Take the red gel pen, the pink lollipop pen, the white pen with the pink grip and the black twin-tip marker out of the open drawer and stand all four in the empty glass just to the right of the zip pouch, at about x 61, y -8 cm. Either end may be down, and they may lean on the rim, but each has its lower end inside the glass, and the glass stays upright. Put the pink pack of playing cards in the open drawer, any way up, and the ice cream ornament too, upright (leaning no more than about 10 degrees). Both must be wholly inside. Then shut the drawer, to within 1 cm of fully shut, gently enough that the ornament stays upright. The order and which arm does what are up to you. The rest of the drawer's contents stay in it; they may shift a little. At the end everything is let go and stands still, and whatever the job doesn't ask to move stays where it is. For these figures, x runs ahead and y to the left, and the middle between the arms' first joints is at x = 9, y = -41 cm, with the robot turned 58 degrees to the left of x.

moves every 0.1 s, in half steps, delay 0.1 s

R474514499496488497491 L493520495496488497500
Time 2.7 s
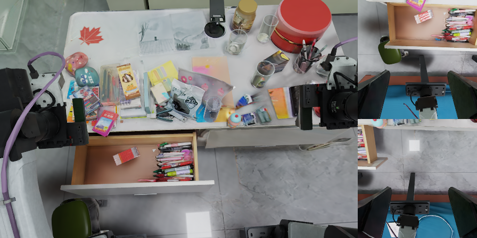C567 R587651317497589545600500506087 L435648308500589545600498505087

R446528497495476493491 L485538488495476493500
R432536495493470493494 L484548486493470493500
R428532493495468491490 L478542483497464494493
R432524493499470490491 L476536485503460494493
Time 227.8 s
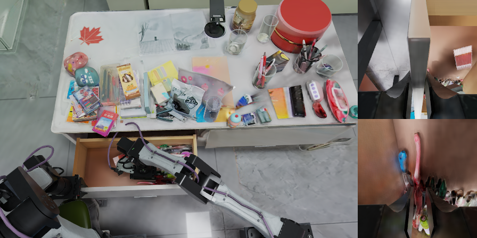C567 R474773300490595470502531595018 L413745287500600503498496600017

R497496504 L502500488
R497496504 L502500488
R497496504 L502500488
R497496504 L502500488
R496496503 L502500488
R496496501 L502500488
R498490502 L502500488
R498484502 L502500488
R500478500 L502500488
R500472502 L502500488
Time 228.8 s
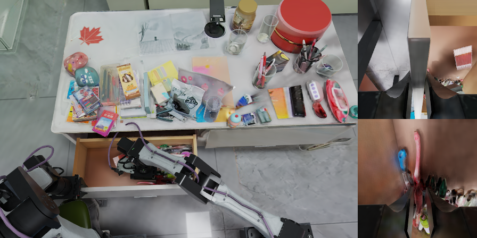C567 R475773300491595470502530595018 L413745287500600504498496600017

R500462502 L502500488
R499458506 L502500488
R507462505506502503500 L502500488
R513468506506504503500 L502500488
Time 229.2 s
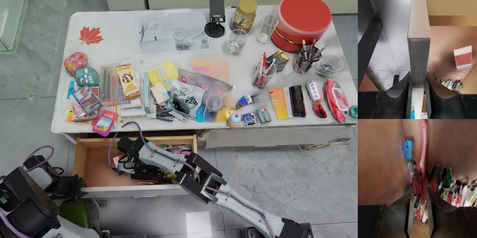C567 R477769299493595469503531595018 L413745287500600504498496600017

R526482505508508499500 L502500488
R529490508510510499500 L502500488
R531498508512512498500 L502500488
R525498509512514498500 L502500488
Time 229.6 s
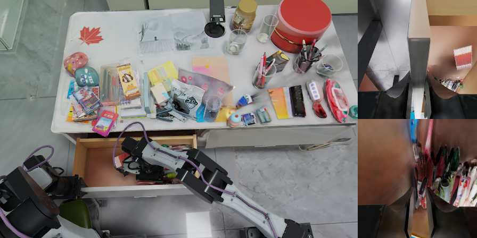C567 R484765297497595470506530595018 L413745287500600504498496600017

R515498510512514500500 L502500488
R502498512512512504500 L502500488
R500498512510510503500 L502500488
R501498510510510503500 L502500488
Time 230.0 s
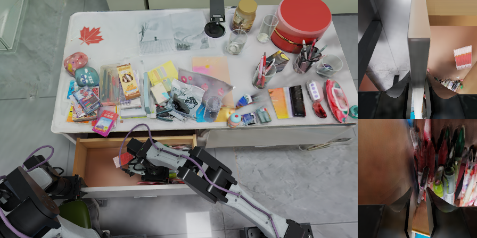C567 R489765297499596473510527596018 L413745287500600504498496600017

R505496509508510503500 L502500488
R507496507508510501500 L502500488
R505496509508510501500 L502500488
R505496509508508501500 L502500488
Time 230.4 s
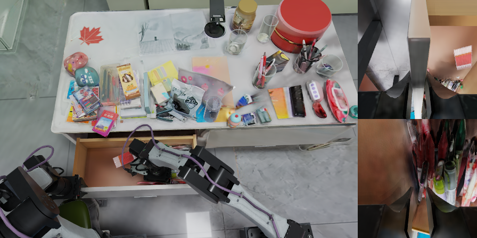C567 R491765297500597475513525596018 L413745287500600504498496600017

R501498508506508503500 L502500488
R497498508505506505500 L502500488
R493498509505506505500 L502500488
R491496507505506505500 L502500488
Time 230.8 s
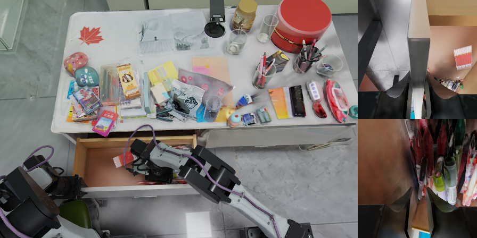C567 R493765297500597476514524596018 L413745287500600504498496600017

R491496507505506505500 L502500488
R491496507503504504500 L502500488
R491496507503504504500 L502500488
R493498505 L502500488
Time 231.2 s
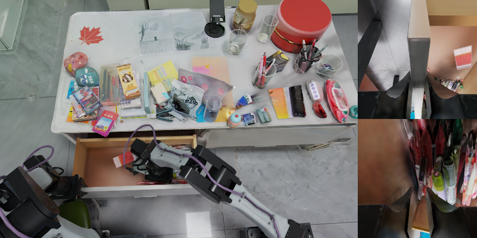C567 R492764297499597477515523596018 L413745287500600504498496600017

R497500504 L502500488
L502500488
L502500488
L502500488
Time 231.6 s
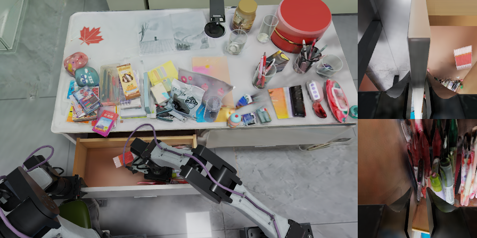C567 R491764298497598478516522596018 L413745287500600504498496600017

L502500488
L502500488
R503510496 L502500488
R503520494500502500500 L502500488
R503530494 L502500488
R503534494 L502500488
R503532494500502500500 L502500488
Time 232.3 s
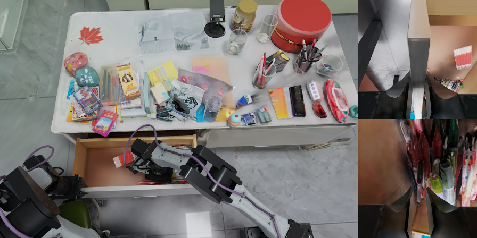C567 R492765298497598478517522596018 L413745287500600504498496600017

R505536491 L502500488
R508538487 L502500488
R508538489 L502500488
R510542485495500495500 L502500488
